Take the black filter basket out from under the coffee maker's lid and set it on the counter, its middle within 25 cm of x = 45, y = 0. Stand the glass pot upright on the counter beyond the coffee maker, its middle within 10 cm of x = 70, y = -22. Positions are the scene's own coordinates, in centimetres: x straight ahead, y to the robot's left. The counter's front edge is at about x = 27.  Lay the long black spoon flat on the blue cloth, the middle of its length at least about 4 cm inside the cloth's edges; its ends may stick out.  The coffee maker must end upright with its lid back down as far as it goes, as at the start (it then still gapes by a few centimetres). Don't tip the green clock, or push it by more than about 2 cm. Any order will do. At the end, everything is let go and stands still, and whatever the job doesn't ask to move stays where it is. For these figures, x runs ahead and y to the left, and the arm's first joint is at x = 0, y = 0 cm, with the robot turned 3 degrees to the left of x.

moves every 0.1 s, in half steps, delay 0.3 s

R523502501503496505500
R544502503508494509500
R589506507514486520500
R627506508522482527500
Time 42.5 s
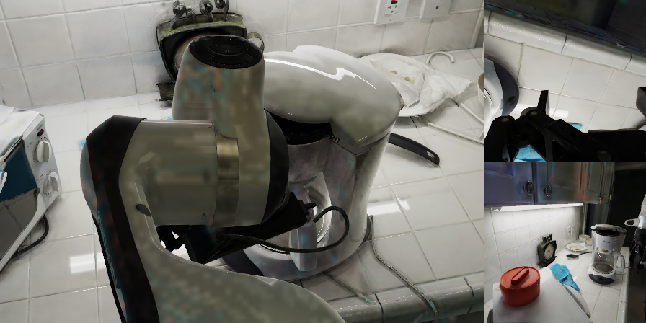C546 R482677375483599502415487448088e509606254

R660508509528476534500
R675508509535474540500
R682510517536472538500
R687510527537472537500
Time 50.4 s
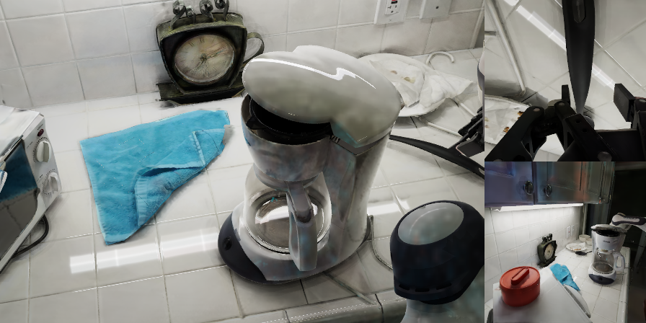C546 R600712465464589529447507415053e559648344

R503508505500494500500
R502506504500494500500
R503506503500494500500
R507504504
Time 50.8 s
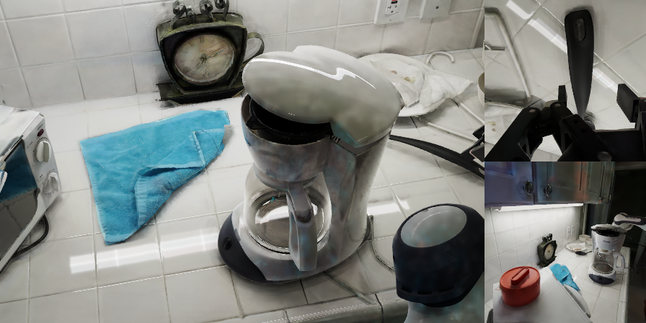C546 R604711463464588530447507416056e559650344

R512500502
R510498501
R508496499
R504496498
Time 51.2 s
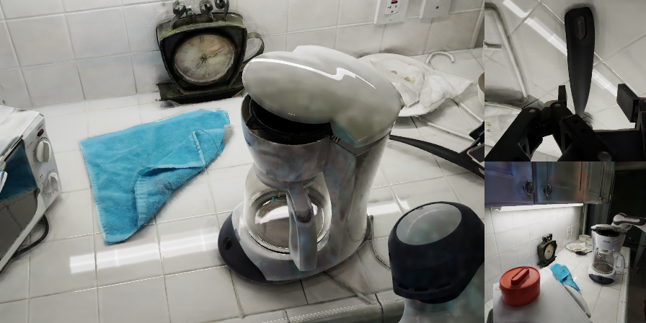C546 R603712464464589529449507414056e558651346

hold
hold
hold
hold
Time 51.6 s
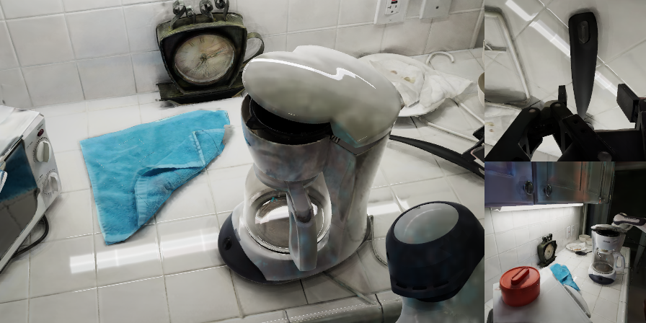C546 R605712464464588529449507414056e558652347

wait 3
R492524506
R483550514496500502500
R475574523495500503492
R474588531495500503492
R480580530496502502495
R488564527
R499536520
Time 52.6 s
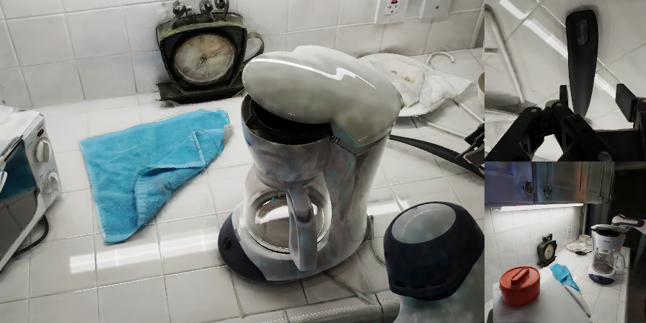C546 R602718465462589527450505413051e557654349

R510516513503506500500
R515504510504506498460
R514502509504506498460
R511502509504504498460
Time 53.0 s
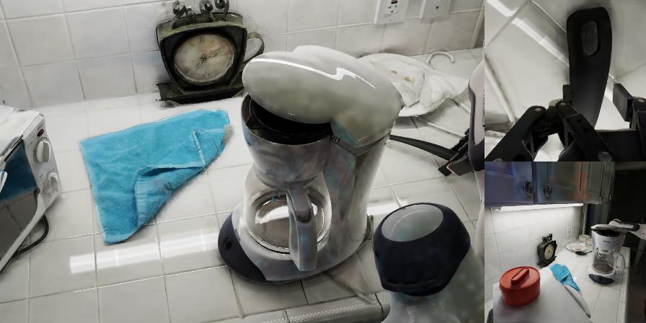C546 R598727468460589524451502413048e556659352

R508504509501504498467
R508504506501504498476
R505504507501504498476
R503504505500502500476
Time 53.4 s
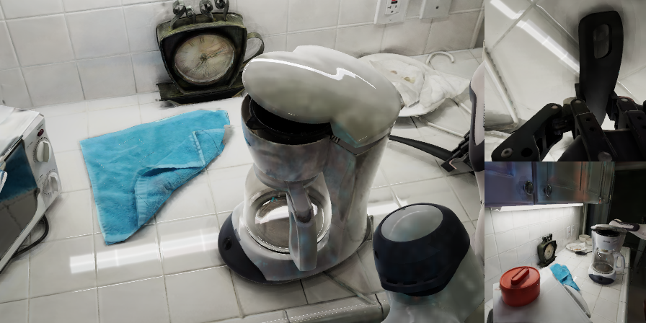C546 R599727468461589525451503413024e556660353

R500504503
R500504500
R498504499
R497504497
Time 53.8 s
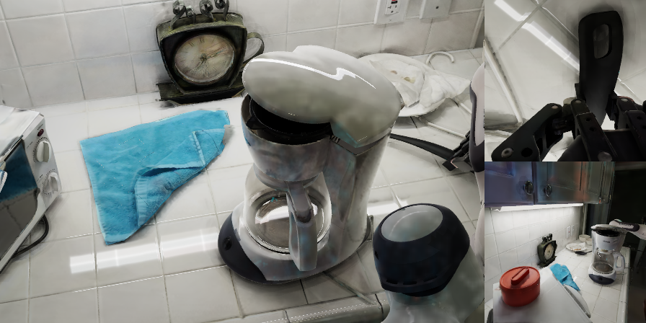C546 R599727469462589527450504414024e556660353

R495478496
R495452493
R489424483
R481398473
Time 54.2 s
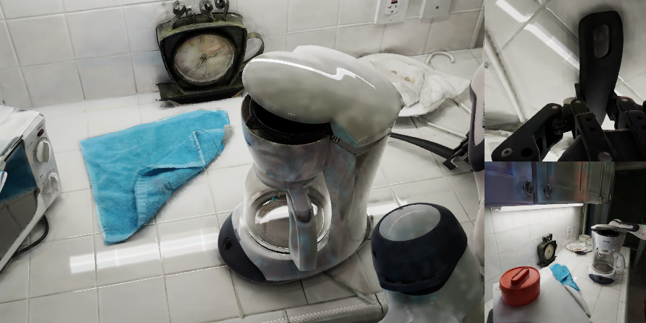C546 R600727469462589527449505414024e555660353

R480408470
R482430469
R483458470
R482478477
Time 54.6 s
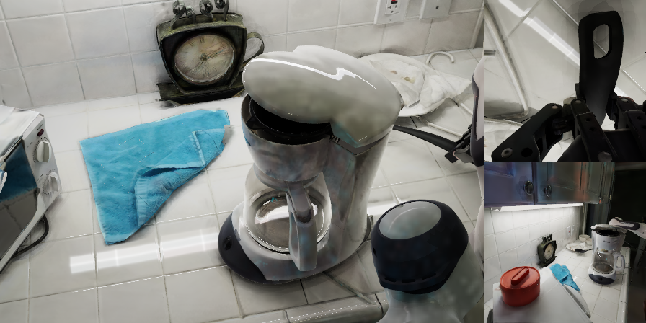C546 R600721470462588528448505415024e555658353

R481482482
R483482483
R484480484
R485484487
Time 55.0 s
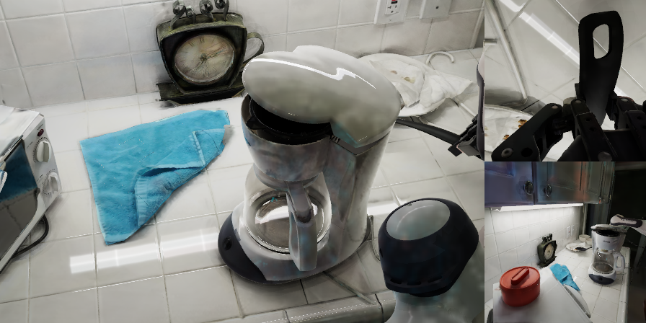C546 R599716468463589527448505414024e556654350

R485492493
R487498500
R492504504
R496504505
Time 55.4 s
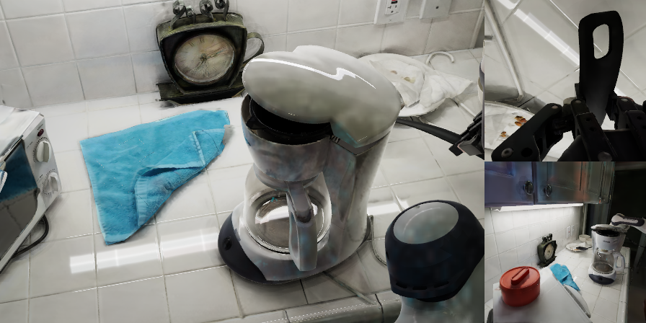C546 R599714466462589526449504414024e558652348

R502502504
R505502504
R505502504
R505502504
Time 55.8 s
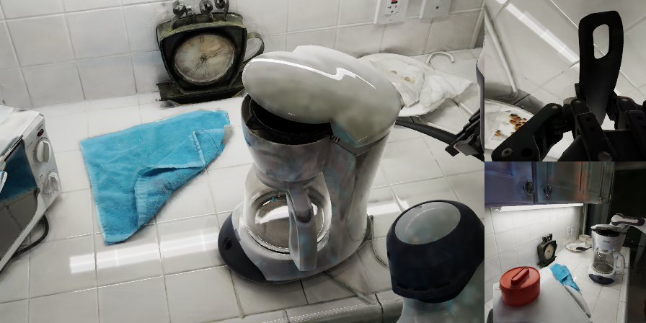C546 R597713465462589525450503413024e558651347

R505502504
R505502504
R505502504
R503502503
R502502504
R499502504
R499502504
R499502504
